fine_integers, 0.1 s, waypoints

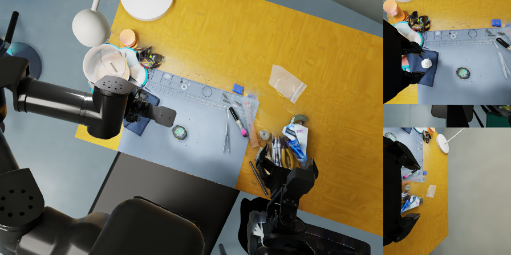R 364 -217 250, 82 14 -56, 15 -99 -3, 107. L 300 194 60, 6 -6 -100, -99 -11 -5, 48. Camera 265 10 1281, 4 2 -100, 44 -90 0
36385,-21711,24976,-26840,-1854,-14254,10740,29967,19444,6004,23360,-20870,1329,4774

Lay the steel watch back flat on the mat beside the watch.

36385,-21711,24976,-26840,-1854,-14254,10740,30033,19433,5500,22605,-21850,397,4768
